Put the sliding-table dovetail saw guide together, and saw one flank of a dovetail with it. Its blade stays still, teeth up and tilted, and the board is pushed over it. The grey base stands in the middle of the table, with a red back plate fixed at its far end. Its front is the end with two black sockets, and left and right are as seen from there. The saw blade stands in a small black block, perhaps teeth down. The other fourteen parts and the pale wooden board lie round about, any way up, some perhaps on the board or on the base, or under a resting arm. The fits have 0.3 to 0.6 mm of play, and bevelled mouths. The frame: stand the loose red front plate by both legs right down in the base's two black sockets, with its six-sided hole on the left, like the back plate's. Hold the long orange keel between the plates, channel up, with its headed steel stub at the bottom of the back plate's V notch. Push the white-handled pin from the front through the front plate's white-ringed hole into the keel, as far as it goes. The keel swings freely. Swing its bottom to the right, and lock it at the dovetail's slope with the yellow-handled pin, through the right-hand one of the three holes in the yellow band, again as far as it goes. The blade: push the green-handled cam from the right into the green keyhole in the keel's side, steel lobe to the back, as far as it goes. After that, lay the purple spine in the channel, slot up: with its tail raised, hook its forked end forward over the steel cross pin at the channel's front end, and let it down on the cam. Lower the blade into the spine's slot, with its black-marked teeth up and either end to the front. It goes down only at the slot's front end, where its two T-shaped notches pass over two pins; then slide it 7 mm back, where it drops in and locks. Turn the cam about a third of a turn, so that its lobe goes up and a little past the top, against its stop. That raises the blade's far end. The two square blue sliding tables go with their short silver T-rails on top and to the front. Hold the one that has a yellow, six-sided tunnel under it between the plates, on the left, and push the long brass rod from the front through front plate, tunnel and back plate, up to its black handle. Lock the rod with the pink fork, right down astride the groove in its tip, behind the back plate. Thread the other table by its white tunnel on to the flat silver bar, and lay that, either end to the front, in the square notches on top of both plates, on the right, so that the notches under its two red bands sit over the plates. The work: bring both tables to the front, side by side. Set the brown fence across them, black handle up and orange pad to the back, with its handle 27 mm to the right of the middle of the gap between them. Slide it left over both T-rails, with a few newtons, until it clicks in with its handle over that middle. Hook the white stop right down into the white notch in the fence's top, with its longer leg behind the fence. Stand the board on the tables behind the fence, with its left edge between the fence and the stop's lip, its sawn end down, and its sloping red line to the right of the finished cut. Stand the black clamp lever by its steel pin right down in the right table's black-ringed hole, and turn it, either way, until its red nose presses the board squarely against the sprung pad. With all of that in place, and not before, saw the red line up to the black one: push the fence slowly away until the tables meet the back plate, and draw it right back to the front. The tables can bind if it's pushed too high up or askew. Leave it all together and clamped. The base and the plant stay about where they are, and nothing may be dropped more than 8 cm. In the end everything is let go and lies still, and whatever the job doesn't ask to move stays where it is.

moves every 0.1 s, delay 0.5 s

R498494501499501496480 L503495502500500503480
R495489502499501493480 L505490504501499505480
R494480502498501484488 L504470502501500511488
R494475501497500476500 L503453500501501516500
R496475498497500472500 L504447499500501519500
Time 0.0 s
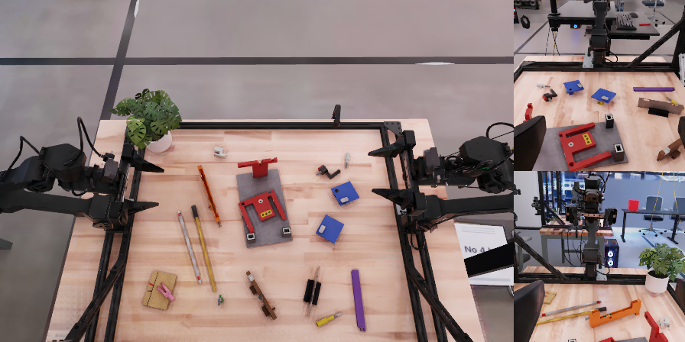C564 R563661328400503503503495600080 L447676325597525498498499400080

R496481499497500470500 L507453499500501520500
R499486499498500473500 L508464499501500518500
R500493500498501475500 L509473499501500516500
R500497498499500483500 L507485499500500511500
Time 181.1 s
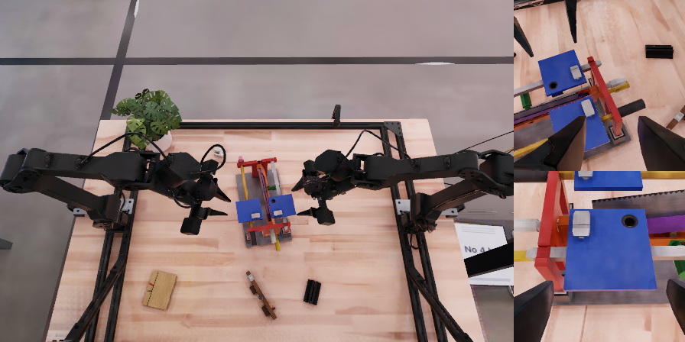C564 R529722333429569489484499599069 L485697317572568486475507404032

R523458501498510509500 L513544454503522508500
R517473501499506506500 L508541460502520507500
R511483500499504504500 L504538465502517506500
R505493501 L501526475502511504500
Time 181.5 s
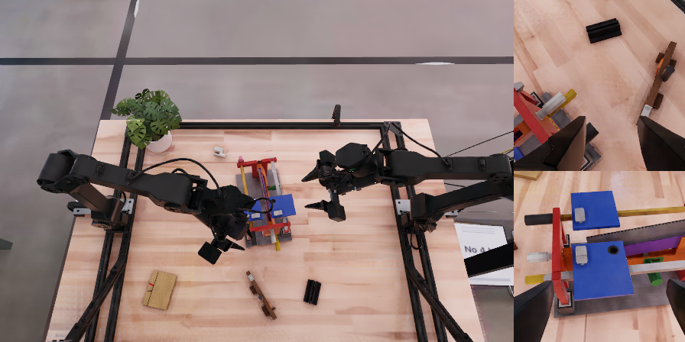C564 R534704333421562498496498600069 L496712298553579469443507418032

R502497500 L501517485501507503500
L501507494500503501500
L501503499
hold
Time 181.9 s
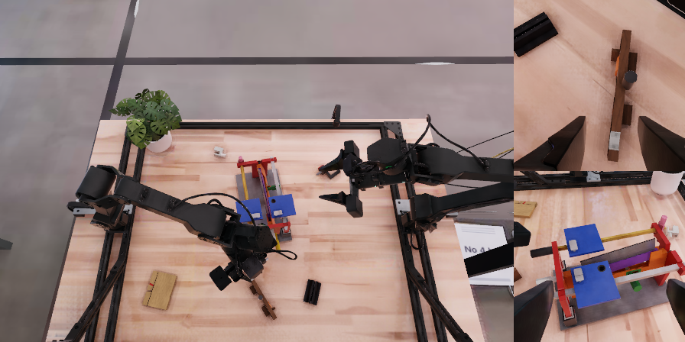C564 R541689333416553507508500600069 L500729281533585460421502439032

hold
hold
L502504497
L504511494
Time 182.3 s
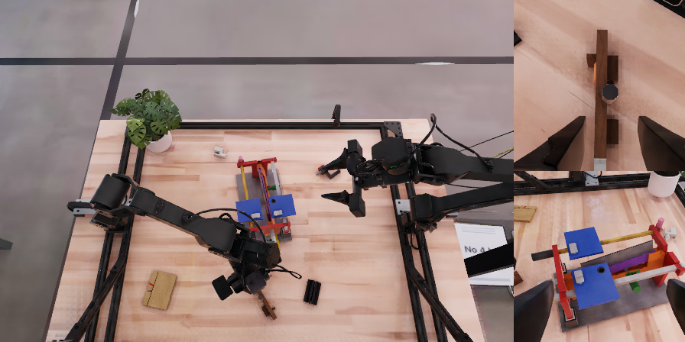C564 R542688333415552508509501600069 L500736276527587458416500446032

L507516491499500501500
L508519489
L507517491
L506514493
L504509495
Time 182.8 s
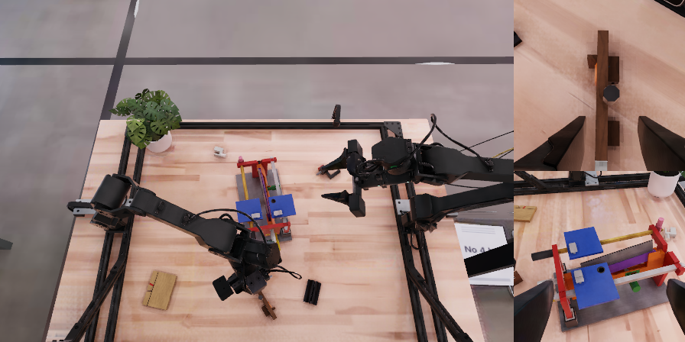C564 R542688333415552508509501600069 L501737275527587458416500446032

L503506497
L501503499
hold
hold
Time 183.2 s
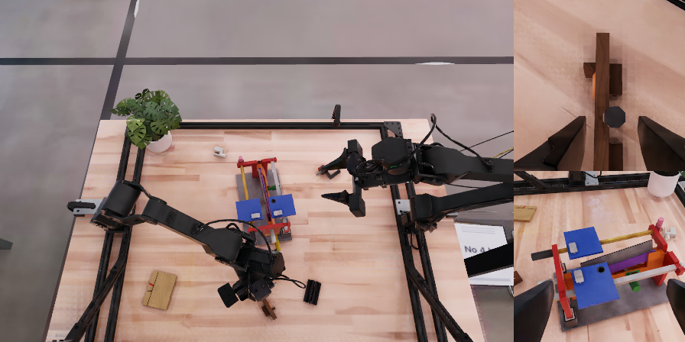C564 R542688333415552508510501600069 L503744271526587457416499446032

hold
hold
L500500500500500500469
L500500501500500500469
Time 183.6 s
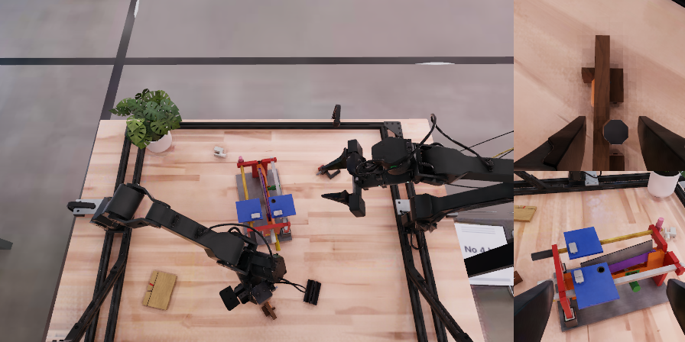C564 R542688333415552508510501600069 L504746270526586457416499446032

L500500500499500500482
L500501500500500500489
L500500500500500500489
L500500501500500500489
hold
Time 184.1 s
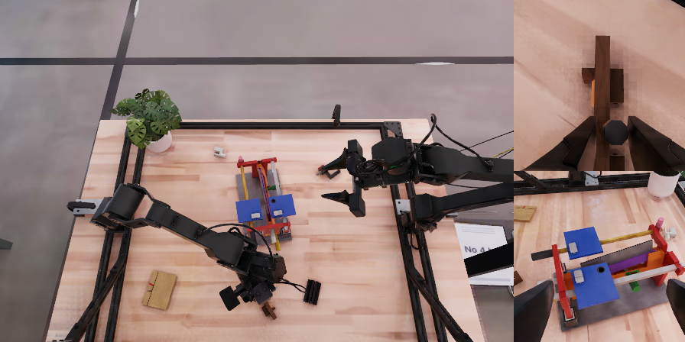C564 R542688333415552508510501600069 L504746270526586457416499446015

hold
L500497500
L500492500
L500482500
L500474500
L500465500
L501460499
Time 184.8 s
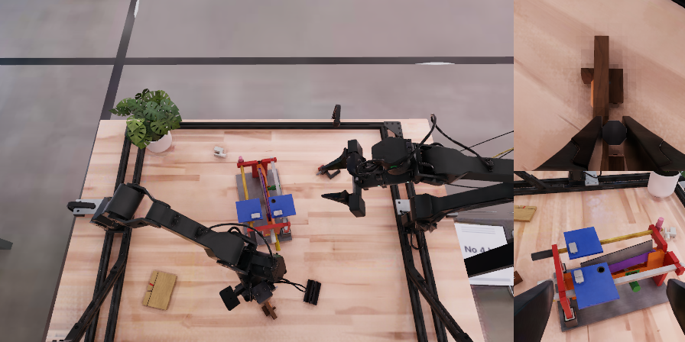C564 R542688333415552508510501600069 L504746270526586457416499446012

L509452514500491500490
L515449529501482501490
L519453546501472501490
L520460553501468500490
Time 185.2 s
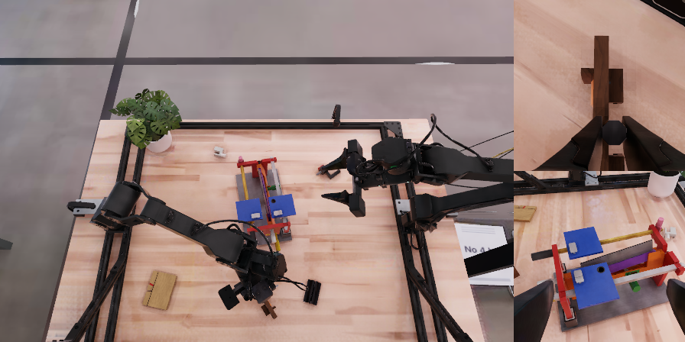C564 R542688333415552508510501600069 L504739270526587457416498446012

L518466559500465500490
L516467562500464500490
L510469563500463499490
L507470565499463498490
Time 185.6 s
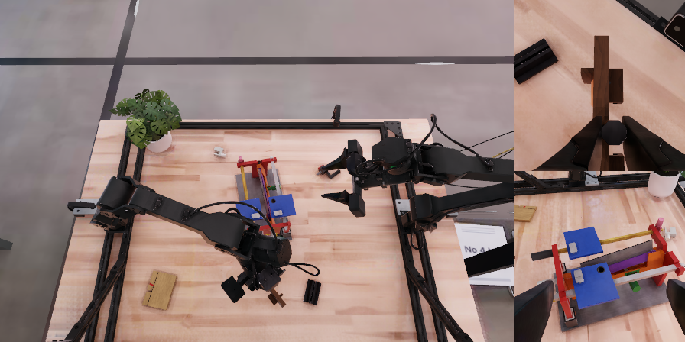C564 R542688333415552508510501600069 L509720278532587463426499433012

L503480564499464497490
L500491562499465496490
L498514537499478498490
L499531514499492499490
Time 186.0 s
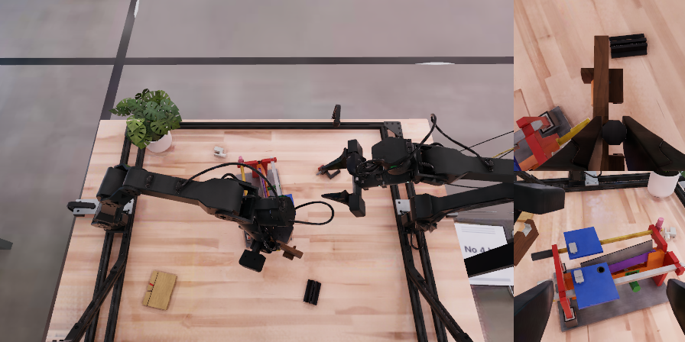C564 R542688333415552508510501600069 L516706301545587483466500406012

L500529500
L500519499
L500508500
L501505500
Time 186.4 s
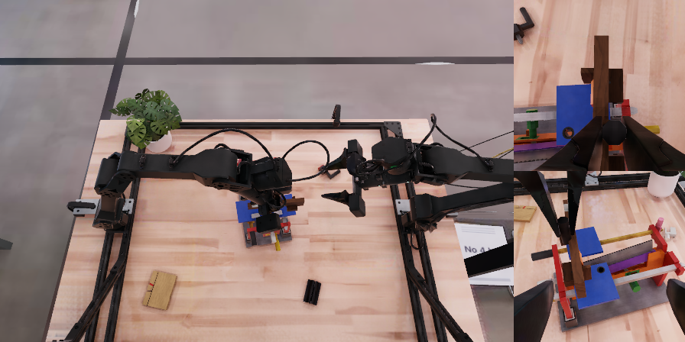C564 R542688333415552508510501600069 L517701326551586507514500401012

L501502500
L500500500
hold
hold
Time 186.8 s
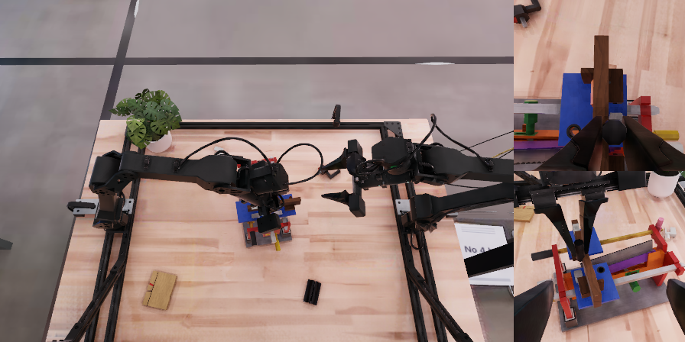C564 R542688333415552508510501600069 L516711327551586508517499401012

hold
hold
hold
hold
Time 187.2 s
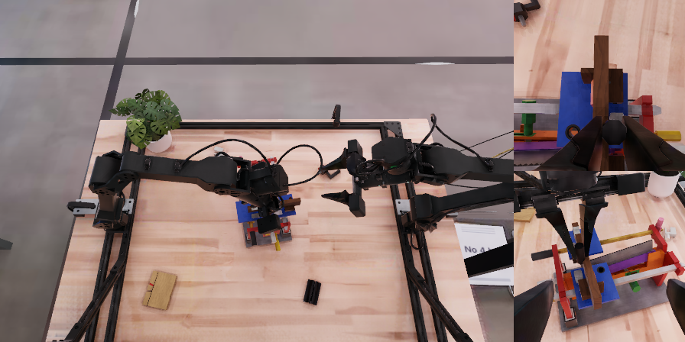C564 R542688333415552508510501600069 L516712327551585508517499401012

L500501499501500501490
L500503499502500501490
L499505499503500502490
L499504499
L500503500
L501503501
L500505501
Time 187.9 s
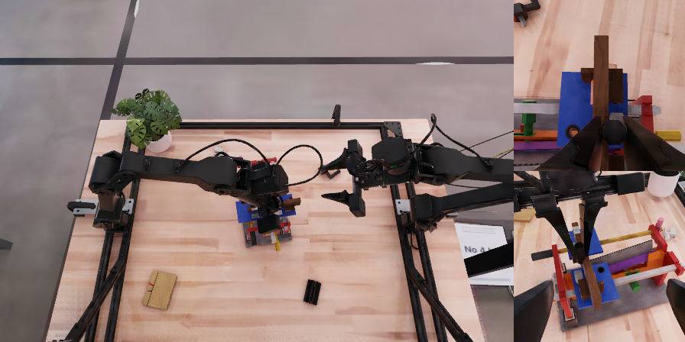C564 R542688333415552508510501600069 L516712327551585509517500401012

L500504501
L500505500
L500505500500500499490
L500505500
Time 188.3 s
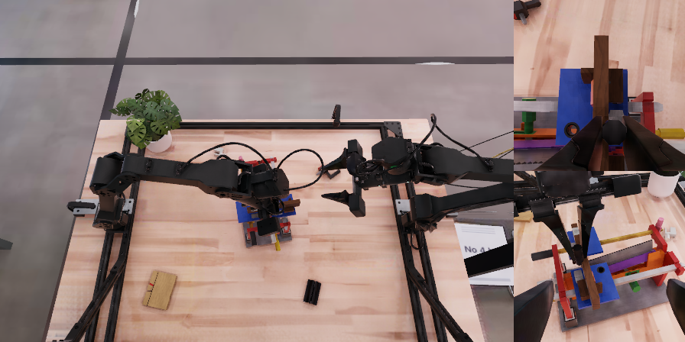C564 R542688333415552508510501600069 L516713327550586510517502401012

L500503500
L500502500
hold
hold
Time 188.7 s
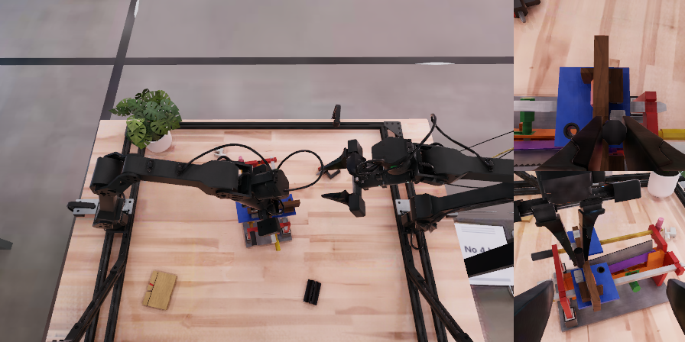C564 R542688333415552508510501600069 L516715327550586510517502401012

hold
hold
hold
hold
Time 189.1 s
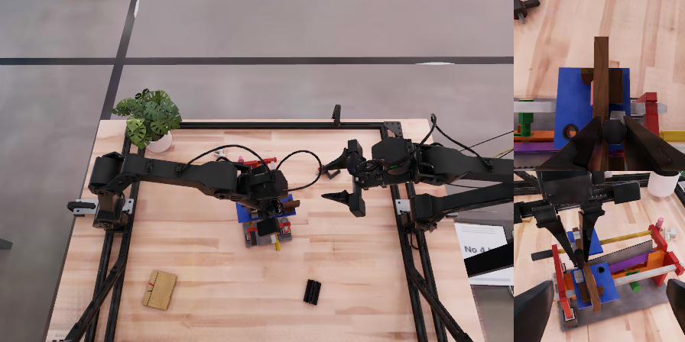C564 R542688333415552508510501600069 L516715327551585510517502401012

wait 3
L500500497
L501500494
L501499492
L502500490
L502500489
L502499490
L500499492
L497500494
L494500497
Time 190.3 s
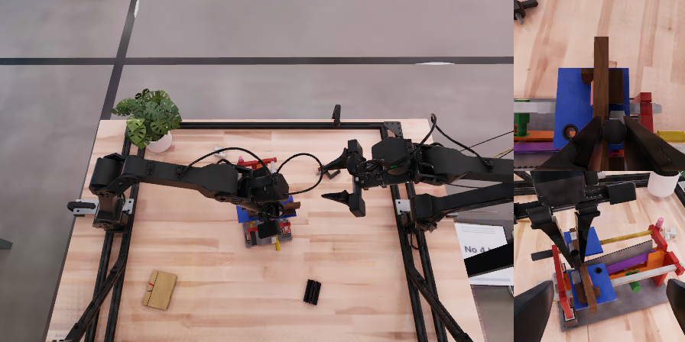C564 R542688333415552508510501600069 L516715325551585511517503401012

L492500497499500501490
L490501498
L490500498
L490500498
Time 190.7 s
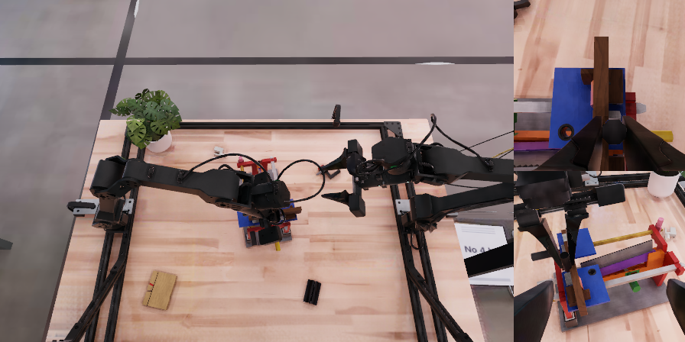C564 R542688333415552508510501600069 L517715322551585511517503401012

L490500498
L491500498
L491500499
L495500499
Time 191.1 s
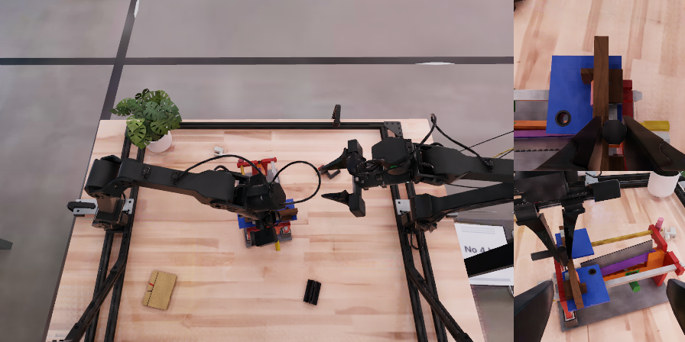C564 R542688333415552508510501600069 L514715321551586511517502401012

L498499499
hold
hold
hold
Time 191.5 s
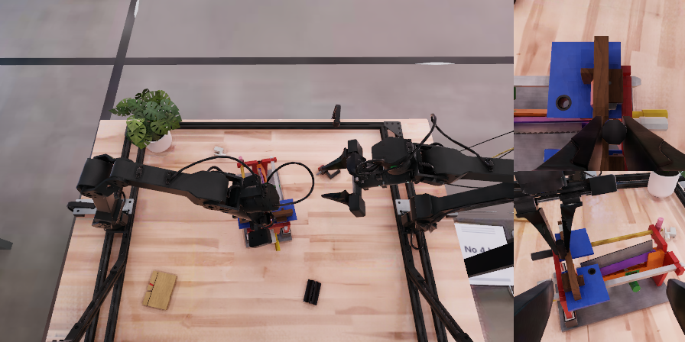C564 R542688333415552508510501600069 L511715320551586510517502401012

L499499500501500500514
L499498500501500501512
L499498500501500501510
L501497500
L500495500
L498493500
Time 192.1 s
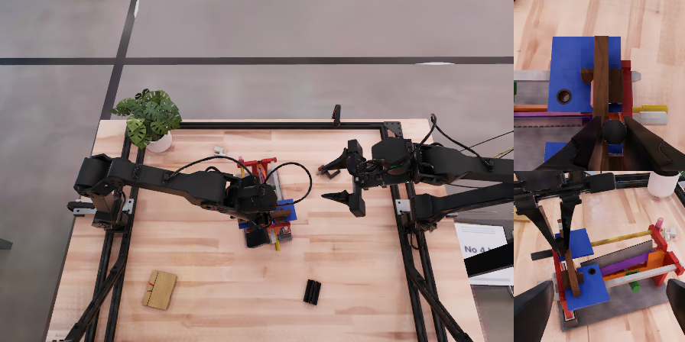C564 R542688333415552508510501600069 L509715320551586510517502401013

L494486498
L491480498
L492471499500500499507
L495464500500500499507
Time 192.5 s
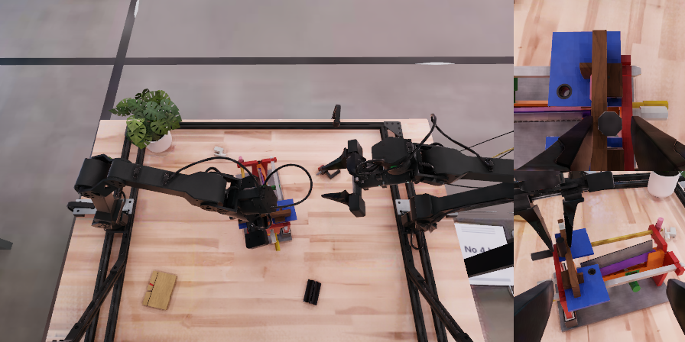C564 R542688333415552508510501600069 L508715320549587511516503401023

L493453511502500501500
L490448521504501503500
L491471543508504509500
L494498560511506514500
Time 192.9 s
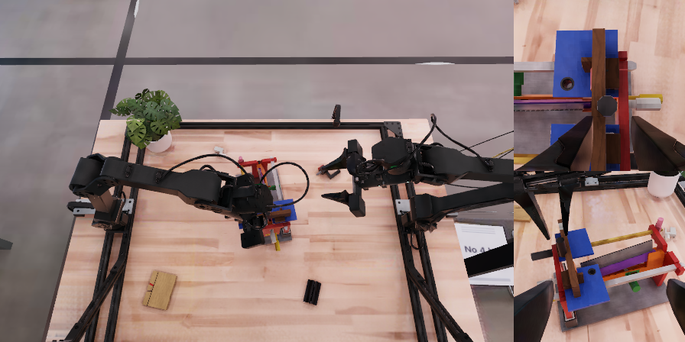C564 R542688333415552508510501600069 L506710319549587511516503401024

L494519568511507517500
L493522564509507516500
L490526562507507516500
L486528562505508517500
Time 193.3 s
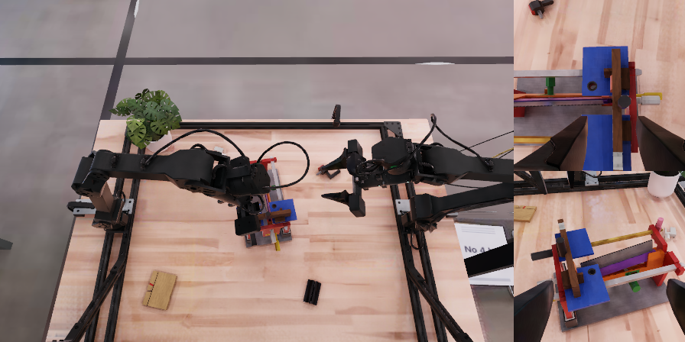C564 R542688333415552508510501600069 L503693325546588513515507401030

L482530559503508517500
L479531557501508517500
L475534553498508516500
L472536550497508516500
